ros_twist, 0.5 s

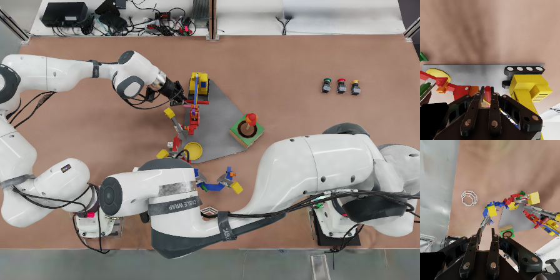R 27 90 332, 19 -32 -93, 91 41 4, 25. L 469 148 115, -4 -52 -85, 100 -7 0, 16. Camera -83 20 1058, 34 0 -94, 0 -100 0

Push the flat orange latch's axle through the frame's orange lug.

right_twist: {linear: {x: 0.127, y: -0.211, z: -0.011}, angular: {x: -0.11, y: -0.20, z: -1.28}}
right_gripper: {position: 0.026}
left_twist: {linear: {x: 0.000, y: 0.000, z: 0.000}, angular: {x: 0.00, y: 0.00, z: 0.00}}
left_gripper: {position: 0.000}
